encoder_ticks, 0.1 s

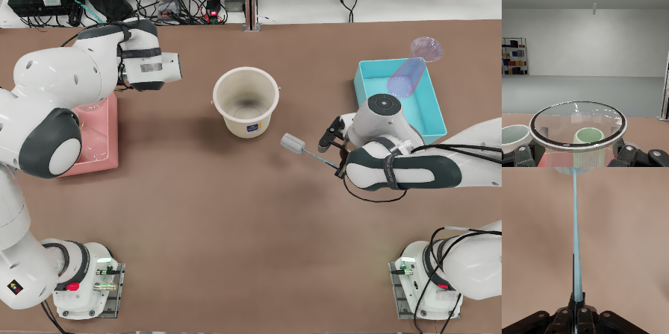R joints 26 -9 14 -159 12 147 -24, 277 -283 112, -9 2 -100, 81 -57 -9, 1. L joints -44 29 20 -110 59 82 -141, 533 561 275, -2 100 -8, 100 2 2, 70. Camera -62 -14 1057, 35 2 -94, 0 -100 -2
2347,1940,2205,241,2181,3723,1772,1,1543,2382,2272,791,2725,2980,441,70

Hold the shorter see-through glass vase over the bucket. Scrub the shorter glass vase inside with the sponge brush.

2354,1891,2184,264,2234,3628,1734,0,1488,2346,2258,750,2766,2939,446,29
